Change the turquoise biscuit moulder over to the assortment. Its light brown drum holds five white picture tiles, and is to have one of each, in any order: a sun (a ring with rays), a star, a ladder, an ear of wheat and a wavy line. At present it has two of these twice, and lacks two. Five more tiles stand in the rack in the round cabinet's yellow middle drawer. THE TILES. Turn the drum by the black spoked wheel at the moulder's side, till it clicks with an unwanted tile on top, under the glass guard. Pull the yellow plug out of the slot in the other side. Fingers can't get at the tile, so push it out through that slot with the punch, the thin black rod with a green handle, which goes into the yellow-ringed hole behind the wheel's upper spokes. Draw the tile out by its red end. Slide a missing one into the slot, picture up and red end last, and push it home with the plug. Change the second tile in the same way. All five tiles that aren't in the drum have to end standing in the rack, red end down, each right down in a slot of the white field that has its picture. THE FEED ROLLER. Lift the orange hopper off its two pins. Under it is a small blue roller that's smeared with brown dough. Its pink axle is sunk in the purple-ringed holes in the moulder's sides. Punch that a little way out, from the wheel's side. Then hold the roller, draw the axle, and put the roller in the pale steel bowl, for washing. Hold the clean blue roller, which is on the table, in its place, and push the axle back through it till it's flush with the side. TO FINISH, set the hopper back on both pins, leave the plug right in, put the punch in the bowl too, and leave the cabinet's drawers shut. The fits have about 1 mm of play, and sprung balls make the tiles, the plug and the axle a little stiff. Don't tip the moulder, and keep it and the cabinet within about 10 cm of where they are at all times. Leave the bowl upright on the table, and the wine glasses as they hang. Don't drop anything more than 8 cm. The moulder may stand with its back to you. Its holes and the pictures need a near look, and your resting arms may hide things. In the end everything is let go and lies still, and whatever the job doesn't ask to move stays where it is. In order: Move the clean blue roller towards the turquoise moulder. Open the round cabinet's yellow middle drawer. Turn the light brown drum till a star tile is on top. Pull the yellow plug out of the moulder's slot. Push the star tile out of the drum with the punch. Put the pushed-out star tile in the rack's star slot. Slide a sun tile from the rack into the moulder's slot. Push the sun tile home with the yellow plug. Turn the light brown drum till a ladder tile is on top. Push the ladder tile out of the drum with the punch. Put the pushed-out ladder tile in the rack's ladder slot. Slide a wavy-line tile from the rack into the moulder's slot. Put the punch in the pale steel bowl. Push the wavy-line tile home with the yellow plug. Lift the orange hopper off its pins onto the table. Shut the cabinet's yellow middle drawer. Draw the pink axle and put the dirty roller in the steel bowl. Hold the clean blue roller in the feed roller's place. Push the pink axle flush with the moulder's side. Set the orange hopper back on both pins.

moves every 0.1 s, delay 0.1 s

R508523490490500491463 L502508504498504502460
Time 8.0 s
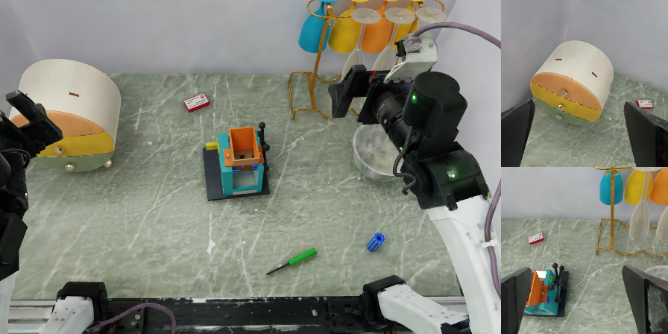C559 R550633377477518596597515520087 L407628352462506592590480538087

R515546480480501482463 L504516508497508503460
R523564471471500474473 L503528511495511505470
R529570464467499469500 L503531513495514507500
R532567462466497468500 L501539516496517510500
R534564463466496469500 L498545520495519512500
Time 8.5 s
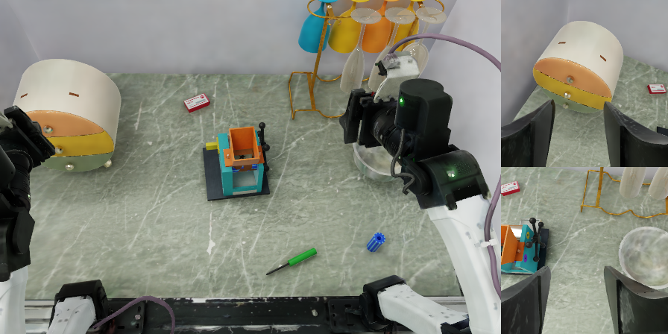C559 R554651370482547587598501520051 L404641355465515593592486537047

R535560465467494470500 L494554523495519512500
R534559465467492472500 L493553525496520511500
R533560466466489474500 L492551527499520511500
R533564466464488475500 L490548528501520510500
R533569465462486477500 L488549530502519510500
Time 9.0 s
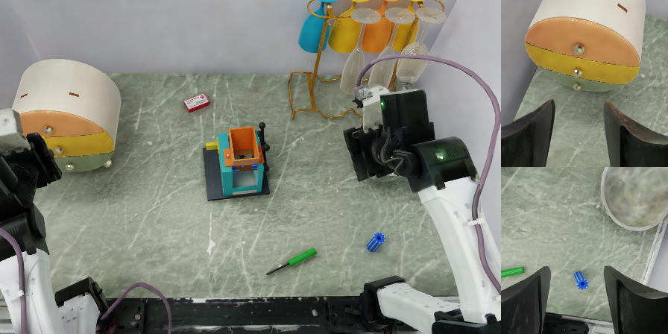C559 R564673359496580560593481532051 L398670361477529593597497525047

R532570465461484480500 L486549531503519509500
R531568464461483484500 L485548528504516508500
R531566464460482487500 L483546526505514506500
R527560466462484491500 L489536523505511504500
R524555468465485494500 L495527523504509502500
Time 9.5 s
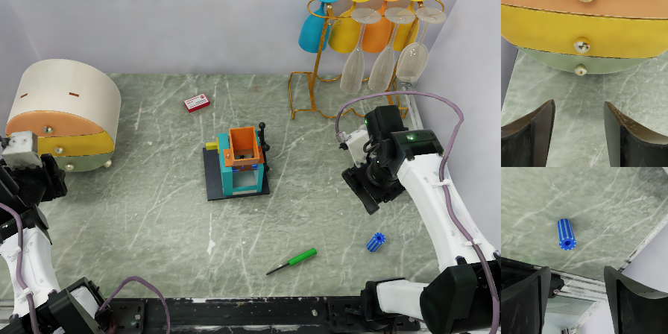C559 R575700348509598516582484555051 L391701368491539591599496512047

R518541472472488496500 L500503519506507504500
R513530477478491498500 L500490515508505505500
R508516486487494499500 L503484510508505506500
R506507492493496499500 L504486508507505505500
R504501493495497499500 L506489506505505503500
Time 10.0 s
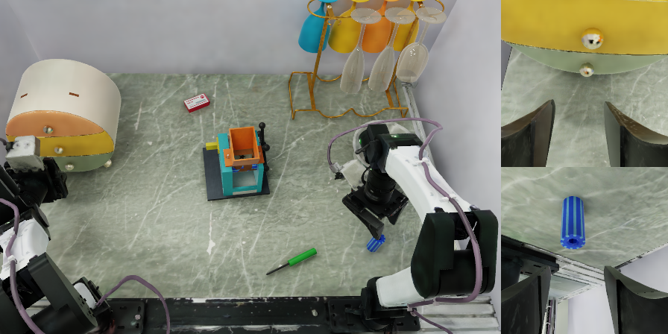C559 R580715341512599488576499565051 L389707372493539592599496510047

R503499493496498499500 L506490505504505503500
R503499492496498499500 L505492504503504502500
R503499492496499499500 L504493503503503502500
R503499492496499499500 L502494502
R503499492496499499500 L500496501
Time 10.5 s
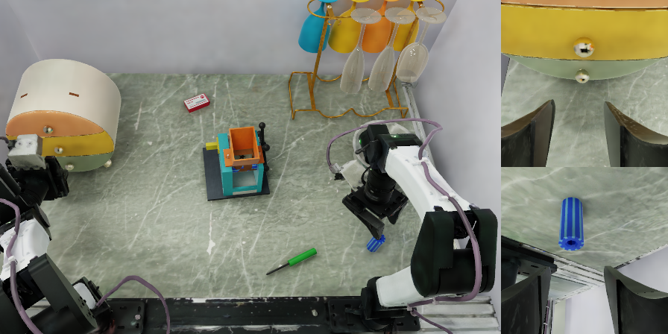C559 R581715341512599488575499566051 L390705373496536593600498505047

R503499493496500499500
R502500495497500499500
R501500497 L499502499
L499502499
L499502499
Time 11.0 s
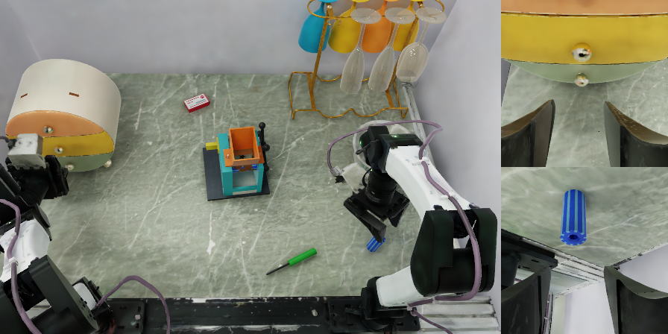C559 R581715339513598485575501567051 L390704373496534594600499505047

L499502499
L499502499
L499502499
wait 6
R498511502502500500500 L499500508
R496522504503500500500 L499498515500498500500
R496530504504500500500 L498497523
R496532507505500501500 L498489530
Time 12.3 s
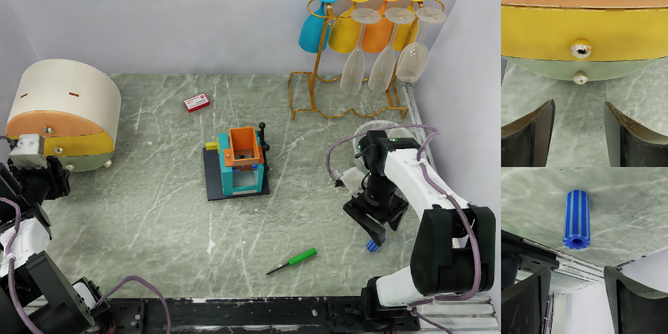C559 R582719337513598482575502567051 L391707374497537593600497504047

R496529508504500501500 L494482533504498502500
R496527507503500500500 L491477535505497503500
R496518508503500500500 L491477532506497503500
R496510508504500501500 L493480530505498502500
R497503509505501501500 L494482522505498501500
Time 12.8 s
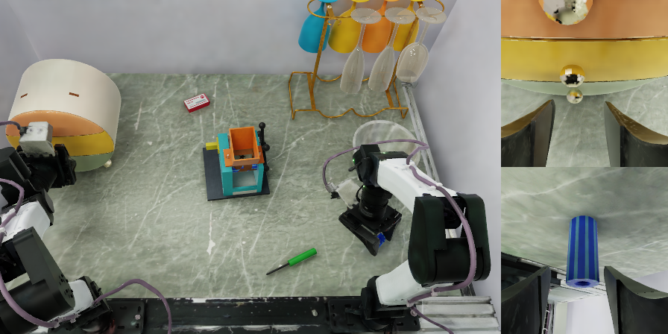C559 R581728336513597480574503567051 L392709382498539592600497503047

R497501508505501501500 L493481517505498501500
R497500507504501501500 L494481513505498502500
R497500506503501501500 L495480512505498502500
R497500505503501501500 L495481512505498502500
R497500504 L495480512505498502500
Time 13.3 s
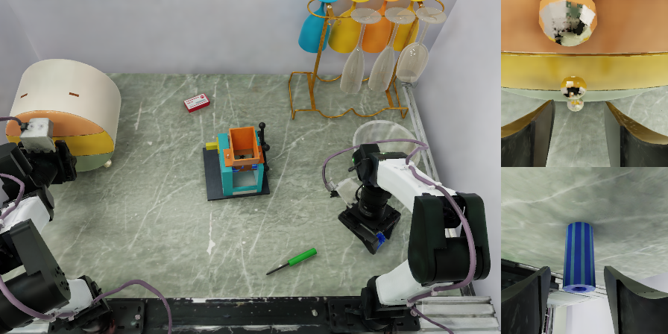C559 R581729337513598483575502567051 L391709384497540592600497504047

R498499503 L496483510505499501500
R498499502 L497490506503499501500
R499499501 L499497502
R499499501
hold
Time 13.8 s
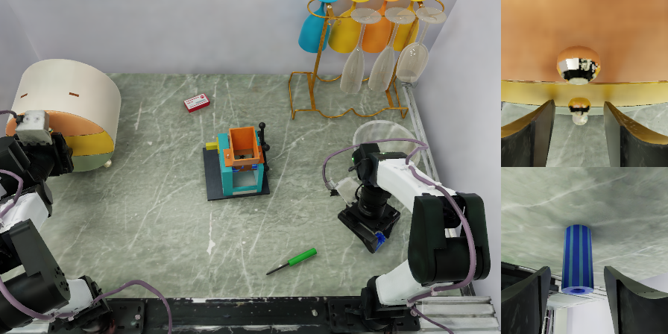C559 R581729338513598484575501566051 L390704387495535594600499505047

hold
hold
hold
hold
R500500500500500500460 L501501499500500500460
R500499500500500500460 L501501499500500500460
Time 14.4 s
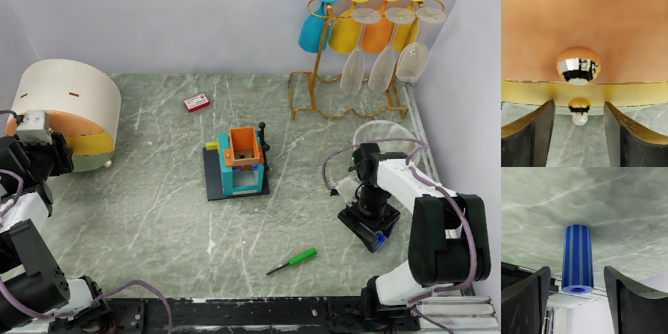C559 R581729338513598484575501566046 L390704387495535593600499505041

R500500500500500500460 L500501499500500500465
R500500500500499500473 L500501499500500500481
R500500500500499500473 L500501499500500500480
R500499500500500500473 L500501499500500500480
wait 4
R500487497499500500490 L502502494
R500475495497500500490 L503502488499501499490
R497469504503502501490 L504503478
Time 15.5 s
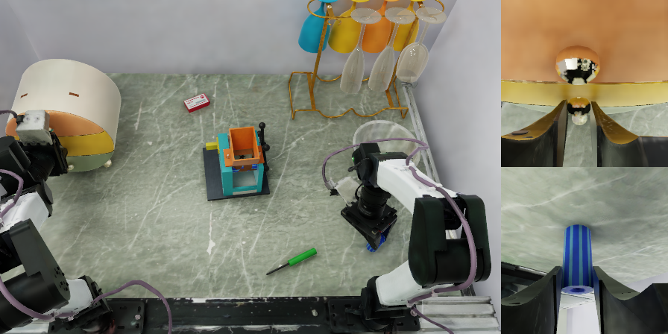C559 R581728338513598484575501566028 L390704387495535593600499505020

R493468515509504502490 L505504468
R483479537524509506490 L508505460498503499490
R474488555536513511490 L509506457498504498490
R466492569545515516490 L510507457498504498490
R462493579550515520490 L511508457498504497490
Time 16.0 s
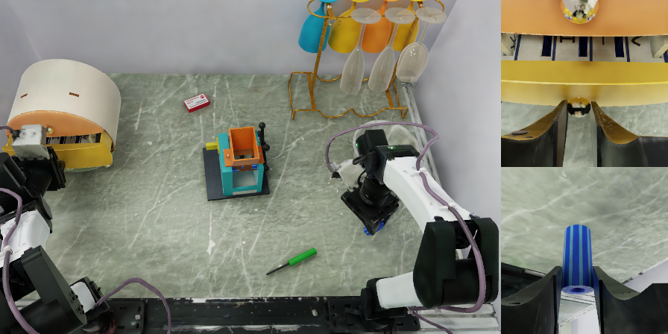C559 R577719346507600506579491560028 L391704376495535593600499506020

R460492579551513524490 L511507457498504497490
R459488581552511526490 L511507458498504497490
R459482581553508529490 L507505463499503498490
R459474582554506530490 L504502468500502499490
R461469578552503530490 L503502480
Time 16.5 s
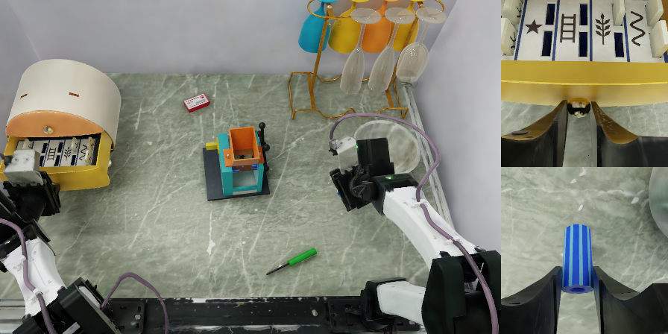C559 R565720367489582555590484541028 L392704362495536593600499506020

R463464573551500529490 L503502489
R465467566546498527490 L503502496
R468472557542497526490 L503502498
R471480549535496523490 L503502498
R473485543530496520490 L503502498
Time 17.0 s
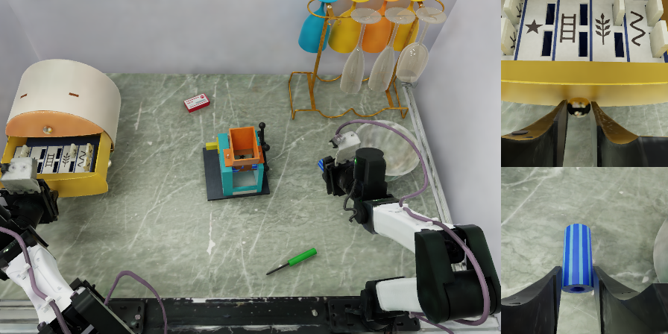C559 R555721384473551582594494534028 L392704358495536593600499505020

R474488543524497515490 L503502498
R475489542519498510490 L503502499
R481491533516499507490 L503502499
R488492530516500505490 L503502500
R495499522513501504490 L503502500
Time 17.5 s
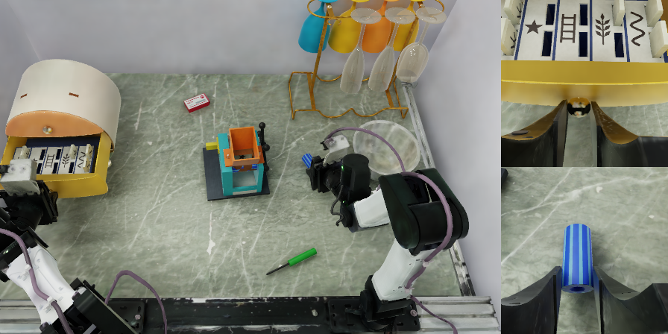C559 R548730392465540585593501537028 L392704358496535594600498505020

R499508515509501503490 L503502500
R499501512508501502490 L503502500
R500500509505501502490 L503501500
R501499506503501501490 L503502500
R501499505 L502502500
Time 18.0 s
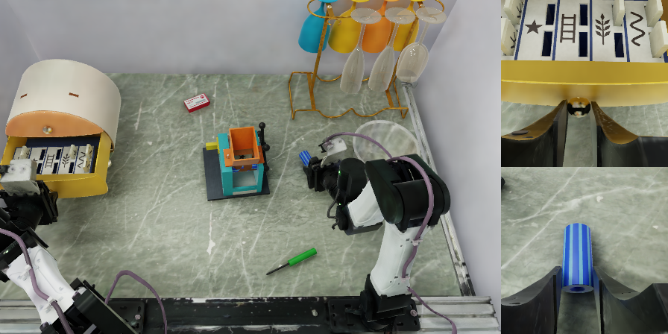C559 R547733395464533587593501538028 L392704358496535594600498505020

R501500505 L502502500
R501499505 L502501500
R501499505 L502502500
R501499504
R501499503
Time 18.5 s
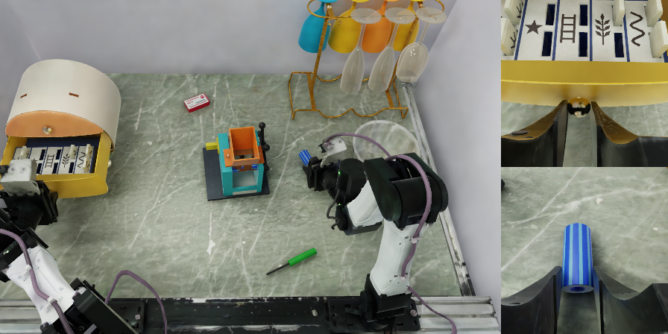C559 R546733396464532588593501538028 L392704358496535594600499505020

R501499502
R501499501
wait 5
R500499501500500500533 L501501500500500500532
R500499501500500500533 L501501500500500500532
R500499501500500500531 L500501499500500500530
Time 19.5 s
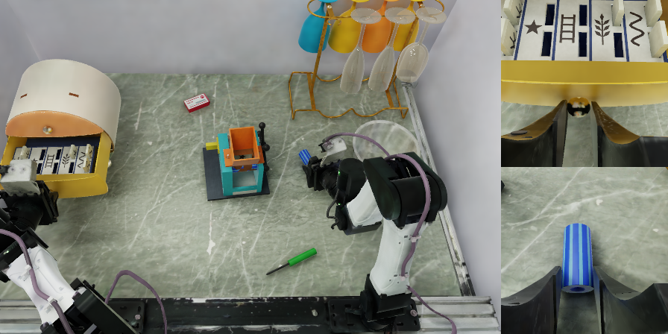C559 R546733397464532588593501537042 L392704358497535594600498504035

L495498500
L493496500500497503500
L492496500500496503500
L492496500500496503500
R501497497 L497498489495497500500
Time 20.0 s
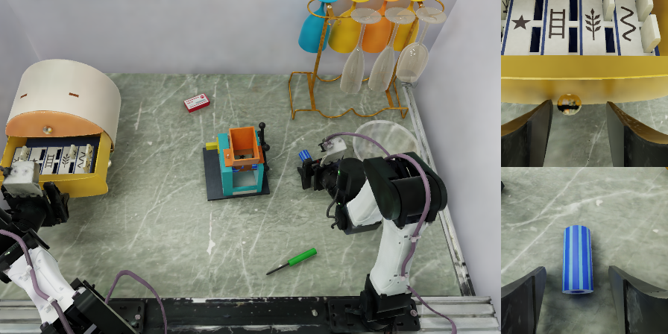C559 R546733397464532588593501537060 L394705357499535594600496502051

R502495495498500500500 L503500477491499498500
R503489492497500500500 L504494475489499497500
R503482489497500500500 L502485478489500498500
R504473487497500500500 L507479484488503498500
R506472483496500499500 L508476485486504498500
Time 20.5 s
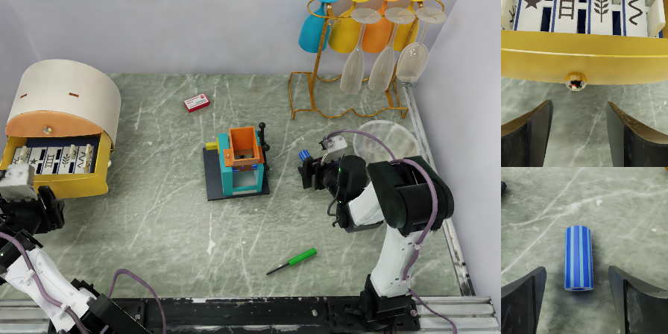C559 R546730396464533587593501537060 L393703351496543590600496507051

R506472479495500499500 L526474485487511498500
R507472477495500499500 L542472484488518498500
R505472481497500499500 L562467486492527499500
R503474485499500500500 L571462487494532500500
R502488489 L575460493498533501500
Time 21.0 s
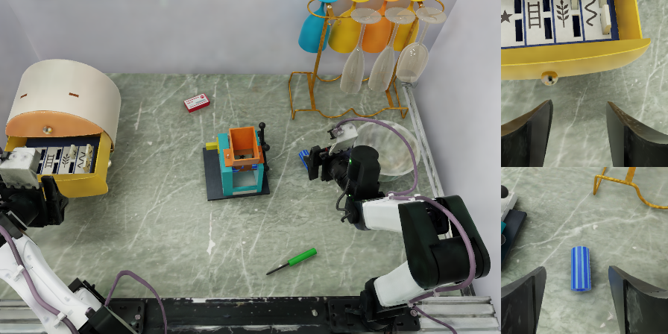C559 R548712393464530589593501537060 L403691348510553584599496490051

R502498493 L575461499500533501500
R501502496 L569473508502531501500
R501501498 L559482516502526501500
R501498499 L548495526501522500488
R500497500 L542500537503521501488
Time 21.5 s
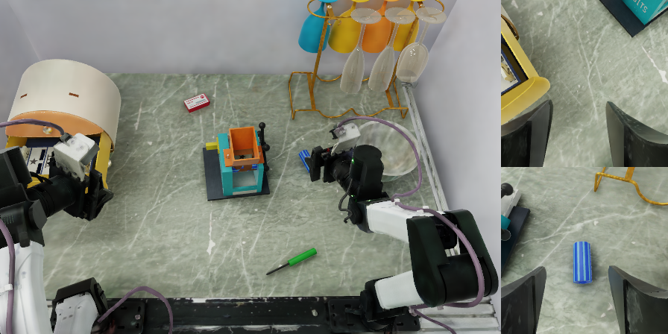C559 R548711390465532588593501537060 L432680348546553571584500445050

R500496500 L538506545504521501491
R500495500 L538510548506523501500
R500496500 L540517551507527501500
R500497500 L544521552508531500500
L549523556508536499500
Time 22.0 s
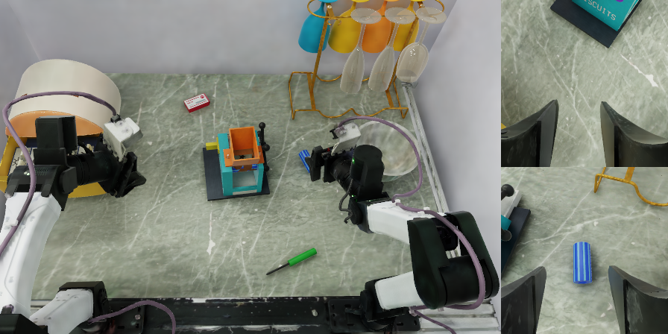C559 R548711390465532588593501537060 L447689362565557551564496423040

L552520559510538497500
L549514558511536496500
L546514552509533495500
L540510541507527495500
L535506533505523494500
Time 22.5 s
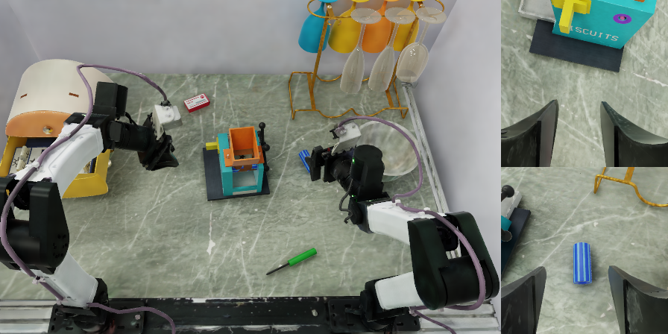C559 R548710390465532588593501537060 L463704383579558522531495405040

L533503517503516495500
L532500507501512495500
L525497498500508496500
L518492499501506495500
L511491501501503495500
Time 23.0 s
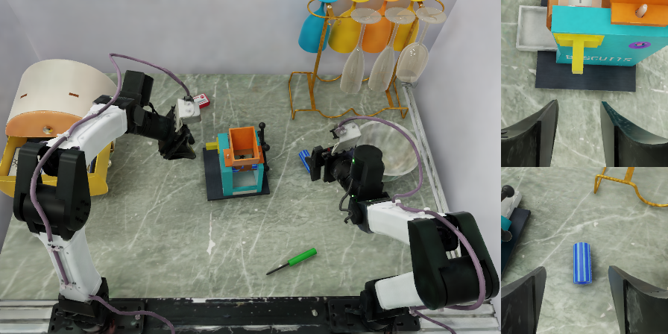C559 R548710390465532588593501537060 L472709390582557511516496401040

L507491502501502496500
L507492502501502496500
L507492501501503496500
L506492501501502496500
L505495500500502497500
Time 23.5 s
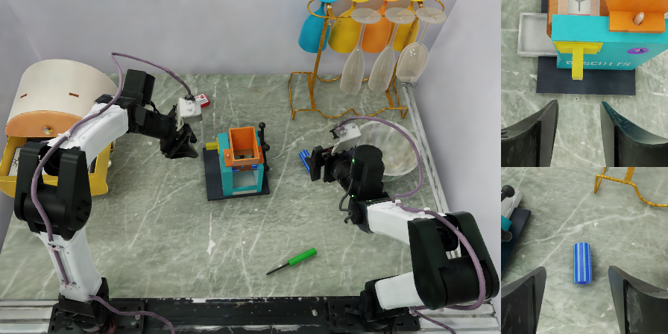C559 R548710390464532588593501537060 L473707391583555511515497401040

L503498499
L502500499
hold
L500502498
L500502498
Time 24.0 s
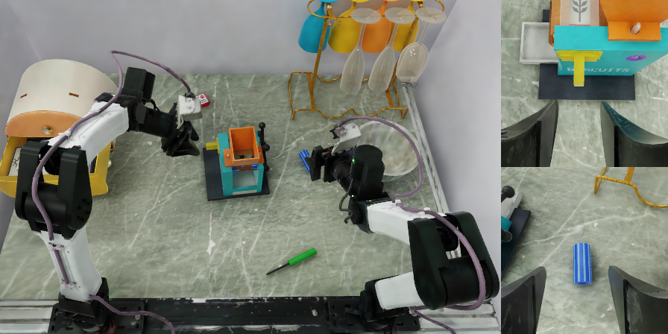C559 R548710390464531588593501537060 L474706391585553510513497401040

L499502498
L499502498
L499502498
L499502499
hold
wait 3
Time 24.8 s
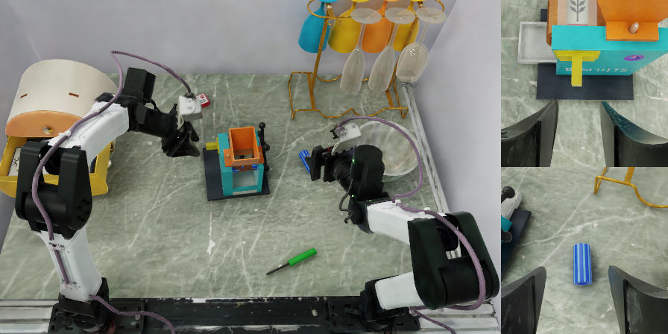C559 R548710390464531588593501537060 L474706391584553509513497401040

R498509493489503506460
R495517487477506512460
R490515484466511519460
R485505484461514523478
R482494486461518524483
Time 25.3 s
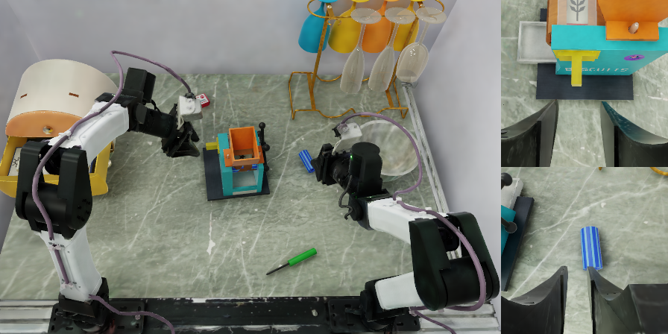C559 R547714388465543583594518530011 L474706391584553509513496401040

R479492483460520524500
R479496480458522522500
R482499478457524520500
R483502478456527517500
R484505477455529514500
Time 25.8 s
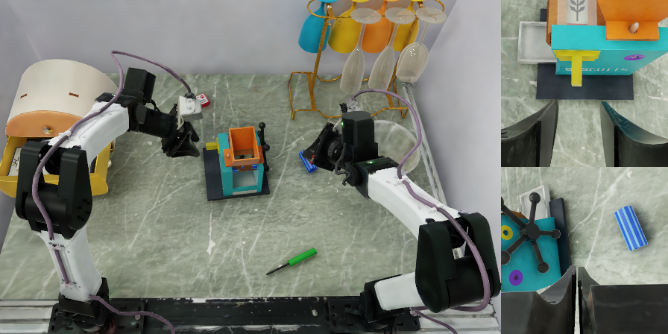C559 R539706388465563570586552496000 L474706391584553509513497401040

R484505476456531511500
R485503476457532509500
R487501475458535506500
R488500474458536503500
R488499474460537500500
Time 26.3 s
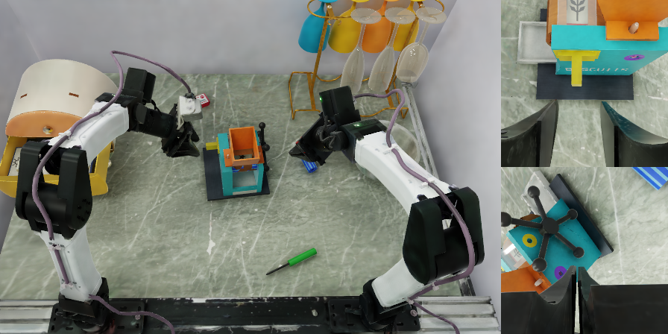C559 R531703386472583548566553446000 L474706391584553509513497401040

R488498474462537497500
R490498476467534494500
R491498478471531492500
R494499482478523491500
R496499485484516491500
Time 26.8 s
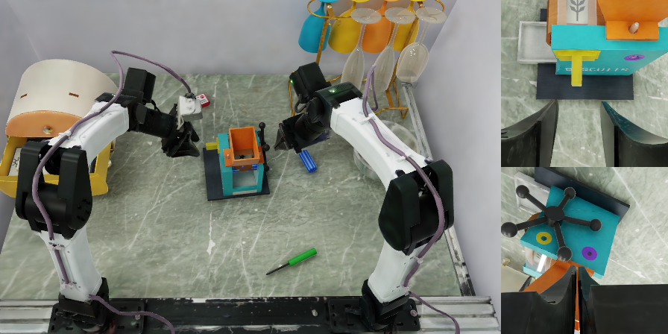C559 R522699386482595526537531412000 L474706391584553509513497401040

R502502485488509492500
R506503484491505492500
R508504484493502493500
R508504485494501493500
R506503487495500493500
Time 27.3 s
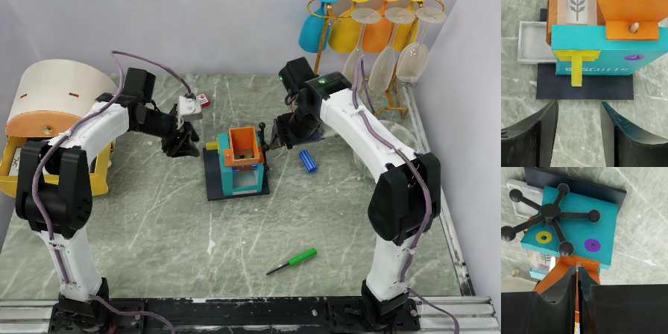C559 R520698385486597520527523406000 L474706391584553509513497401040

R506503487495499493500
R506503488496499494500
R505503490496499496500
R504503493497500497500
R503502496
